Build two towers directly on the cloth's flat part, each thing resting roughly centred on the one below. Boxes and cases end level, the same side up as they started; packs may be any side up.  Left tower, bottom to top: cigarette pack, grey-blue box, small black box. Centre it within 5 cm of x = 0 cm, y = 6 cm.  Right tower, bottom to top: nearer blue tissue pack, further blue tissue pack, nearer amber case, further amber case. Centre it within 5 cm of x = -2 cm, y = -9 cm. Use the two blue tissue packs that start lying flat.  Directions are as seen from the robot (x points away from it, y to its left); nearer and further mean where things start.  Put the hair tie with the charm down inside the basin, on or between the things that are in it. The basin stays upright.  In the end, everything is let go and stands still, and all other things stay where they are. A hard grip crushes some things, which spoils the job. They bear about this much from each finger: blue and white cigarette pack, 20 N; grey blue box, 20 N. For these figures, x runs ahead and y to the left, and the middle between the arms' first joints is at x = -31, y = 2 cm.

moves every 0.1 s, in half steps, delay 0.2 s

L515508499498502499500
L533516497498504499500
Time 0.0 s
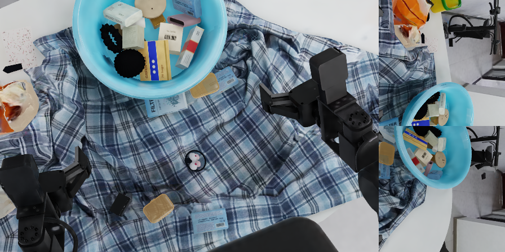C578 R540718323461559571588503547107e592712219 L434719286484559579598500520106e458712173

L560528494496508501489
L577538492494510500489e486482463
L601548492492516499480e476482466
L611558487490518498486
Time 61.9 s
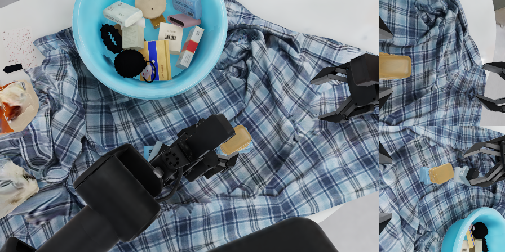C578 R560740312430571489485500599065e640646268 L513742293557573538556500417065e428705216

L425452467
L436458471
L457468478
L467476486
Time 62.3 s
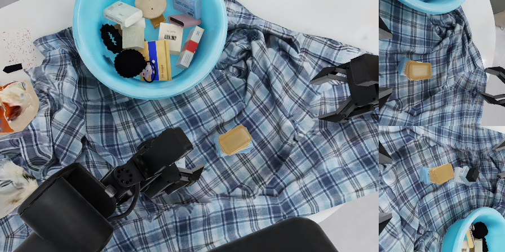C578 R560740312430571489485500599065e640646268 L497732285557573538556500417065e415698206

L484488490
L495496496
hold
hold
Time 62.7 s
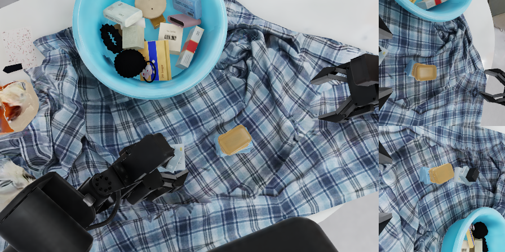C578 R560740312430571489485500599065e640646268 L491728283556573538556500417065e411694202

hold
hold
hold
hold
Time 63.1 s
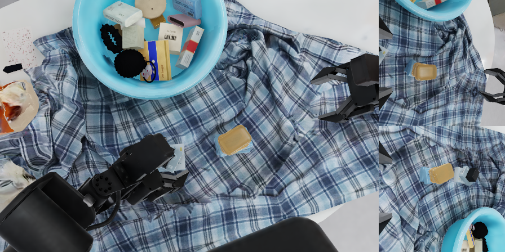C578 R560740312430571489485500599065e640646268 L491728283556573538556500417065e411694202

hold
hold
hold
hold
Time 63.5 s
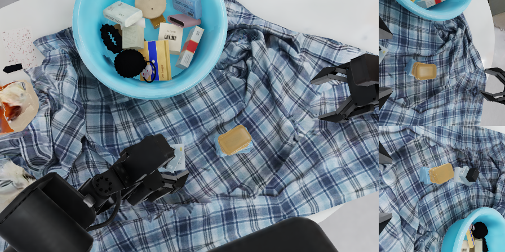C578 R560740312430571489485500599065e640646268 L491728283557573538556500417065e411694202

hold
hold
hold
hold
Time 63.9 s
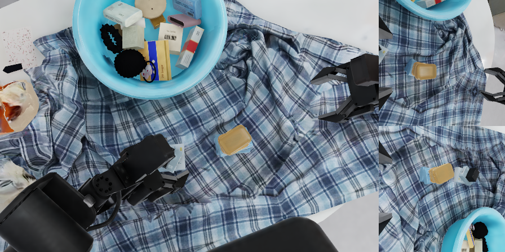C578 R560740312430571489485500599065e640646268 L491728283557573538556500417065e411694202

done
